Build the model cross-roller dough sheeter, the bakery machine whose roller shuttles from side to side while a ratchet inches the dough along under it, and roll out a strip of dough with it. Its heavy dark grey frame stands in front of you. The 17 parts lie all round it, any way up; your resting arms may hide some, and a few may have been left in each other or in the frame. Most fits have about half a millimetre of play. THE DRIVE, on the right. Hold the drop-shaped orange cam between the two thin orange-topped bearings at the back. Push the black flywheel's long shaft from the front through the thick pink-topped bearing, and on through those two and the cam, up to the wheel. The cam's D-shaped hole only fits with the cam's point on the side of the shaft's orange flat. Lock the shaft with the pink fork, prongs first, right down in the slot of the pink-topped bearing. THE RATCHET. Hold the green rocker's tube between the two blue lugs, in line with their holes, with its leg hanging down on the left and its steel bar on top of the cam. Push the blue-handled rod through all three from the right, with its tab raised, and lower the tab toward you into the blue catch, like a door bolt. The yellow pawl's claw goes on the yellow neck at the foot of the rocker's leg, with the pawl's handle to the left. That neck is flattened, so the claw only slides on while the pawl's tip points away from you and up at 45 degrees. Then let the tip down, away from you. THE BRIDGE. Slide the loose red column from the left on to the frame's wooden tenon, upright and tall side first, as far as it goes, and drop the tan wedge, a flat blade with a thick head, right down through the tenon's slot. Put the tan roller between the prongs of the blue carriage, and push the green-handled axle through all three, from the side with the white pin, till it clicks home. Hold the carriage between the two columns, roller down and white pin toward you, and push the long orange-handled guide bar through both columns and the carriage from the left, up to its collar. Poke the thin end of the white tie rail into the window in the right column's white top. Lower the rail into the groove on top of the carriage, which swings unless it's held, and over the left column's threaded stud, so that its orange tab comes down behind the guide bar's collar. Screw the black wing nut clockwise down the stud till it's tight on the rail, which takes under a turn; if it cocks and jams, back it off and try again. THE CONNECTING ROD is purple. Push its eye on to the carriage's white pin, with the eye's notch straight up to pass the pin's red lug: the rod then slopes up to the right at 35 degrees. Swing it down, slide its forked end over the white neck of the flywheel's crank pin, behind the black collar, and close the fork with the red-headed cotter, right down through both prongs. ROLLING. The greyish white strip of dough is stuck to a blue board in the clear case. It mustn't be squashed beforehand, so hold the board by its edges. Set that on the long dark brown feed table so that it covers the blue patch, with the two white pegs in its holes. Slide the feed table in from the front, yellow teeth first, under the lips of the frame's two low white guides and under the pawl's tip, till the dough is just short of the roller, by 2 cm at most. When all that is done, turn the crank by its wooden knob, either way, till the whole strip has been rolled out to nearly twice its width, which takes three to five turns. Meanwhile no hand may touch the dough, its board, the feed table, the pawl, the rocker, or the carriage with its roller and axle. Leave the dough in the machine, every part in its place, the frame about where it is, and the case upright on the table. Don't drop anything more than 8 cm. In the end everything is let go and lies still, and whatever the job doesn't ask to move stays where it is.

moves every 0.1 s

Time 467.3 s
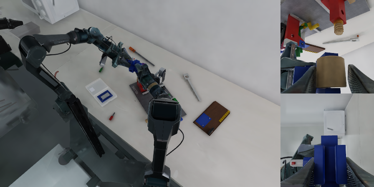C554 R500672412449501586500600499034 L492673419573567490512502599041

L491492502
L481484503
L474479505501502501500
L471478507502503501500
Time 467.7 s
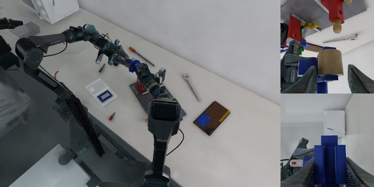C554 R500672412449501586500600499034 L486669420573567490513501599041

L475490508505506504500
L480502508508508505500
L485508508510509506500
L488509507509508505500
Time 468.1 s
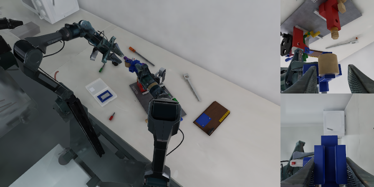C554 R500672412449501586500600499034 L480669422569572490521494598041

L491509507507507505500
L493508506505506504500
L494508506504505504500
L494508506504505503500
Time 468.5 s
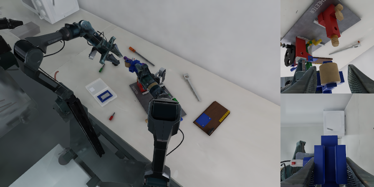C554 R500672412449501586500600499034 L478671423566575490528488595041

L494509506504505503500
L495508506503504503500
L497507504501502503500
L498505503
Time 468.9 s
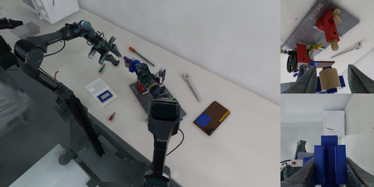C554 R500672412449501586500600499034 L477672424564577491532484593041

L498504502
L499503502
L499503502
L499502501
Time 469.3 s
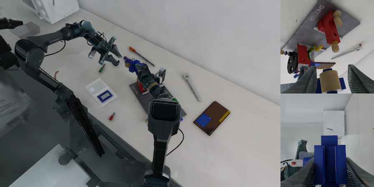C554 R500672412449501586500600499034 L476673424563577491532485594041

hold
hold
hold
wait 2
L495508504505506503500
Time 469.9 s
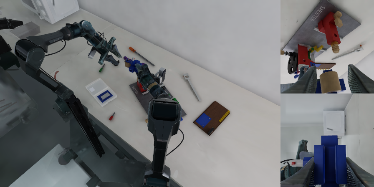C554 R500672412449501586501600499034 L476673424562578490533486593041

L490516508510512506500
L485523510514517508500
L484525511515518509500
L483526510515519509500
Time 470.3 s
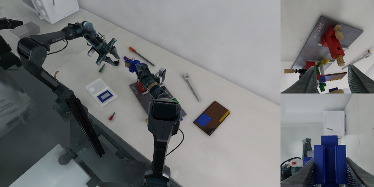C554 R500672412449501586501600499034 L472679427554584491550477584041

L482527511514519510500
L482527511514519510500
L482526513514519509500
L482525514514520509500
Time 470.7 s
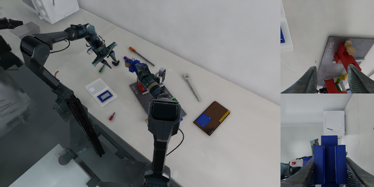C554 R500672412449501586501600499034 L466687430543590492569473567041

L482525515515520509500
L482524516515520509500
L481523517514520508500
L481522518514520508500
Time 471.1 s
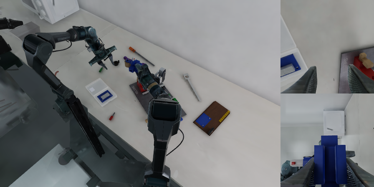C554 R500672412449501586501600499034 L460694435533594497585472545041

L480522518514520509500
L480522518514520509500
L479521519514520509500
L478521520514520509500
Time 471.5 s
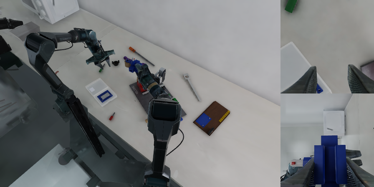C554 R500672412449501586501600499034 L453701441524597503595476522041

L478520521514520510500
L478520522514520510500
L478519521514520510500
L485513515510514507500
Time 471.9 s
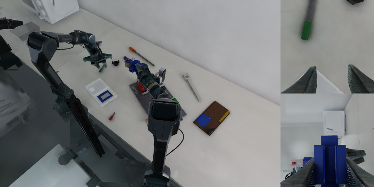C554 R500672412449501586501600499034 L446707447515598512599485498041

L487511513509513506500
L488510512508511505500
L488510511508511505500
L490509510507510504500
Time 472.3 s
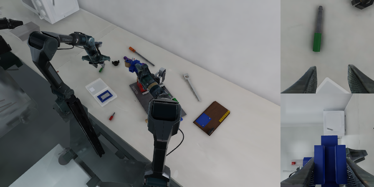C554 R500672412449501586501600499034 L442710450511598517599491486041

L492508508506508504500
L493507507505507503500
L494506506505507503500
L494506506505507503500
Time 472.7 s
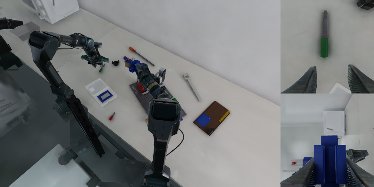C554 R500672412449501586501600499034 L440712452509597521597496478041

L494506506505507503500
L495505505504505502500
L498503503503503501500
L500502502
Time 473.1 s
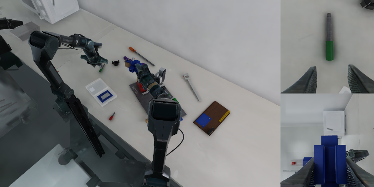C554 R500672412449501586501600499034 L438713453507597523596499474041

L500502501
hold
hold
hold
